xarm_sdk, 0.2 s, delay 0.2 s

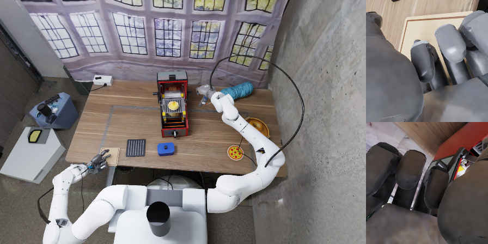R 633 -146 304, 14 2 -99, -98 -11 -14, 66, tips -53 -127 238, -51 -207 239, -15 -137 142, 7 -135 145, 23 -142 130. L 352 421 58, 71 -69 -15, -9 12 -99, 53, tips -42 133 233, -41 197 234, -12 139 145, 10 140 147, 28 145 133. Camera -161 -49 1350, 52 0 -86, 4 -100 2
right.set_servo_cartesian([633.3, -145.8, 303.8, -171.8, 0.1, -83.4])
right.set_gripper_position(595)
right.move_thumb(-53.0, -126.7, 237.8)
right.move_index(-50.8, -207.2, 238.5)
right.move_middle(-14.6, -136.7, 142.3)
right.move_ring(7.4, -135.4, 145.0)
right.move_little(23.1, -141.6, 129.7)
left.set_servo_cartesian([352.1, 421.3, 58.4, -98.8, 1.3, -134.3])
left.set_gripper_position(473)
left.move_thumb(-42.3, 132.8, 232.9)
left.move_index(-40.8, 197.0, 233.8)
left.move_middle(-12.3, 139.1, 144.7)
left.move_ring(10.2, 140.3, 146.7)
left.move_little(28.3, 144.8, 133.3)

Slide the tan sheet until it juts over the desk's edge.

right.set_servo_cartesian([633.4, -145.8, 304.0, -171.8, 0.2, -83.5])
right.set_gripper_position(623)
right.move_index(-50.7, -207.0, 238.5)
left.set_servo_cartesian([334.3, 421.0, 51.3, -99.6, 0.6, -134.3])
left.set_gripper_position(499)
left.move_index(-40.7, 196.7, 233.7)
left.move_middle(-12.3, 139.2, 144.7)
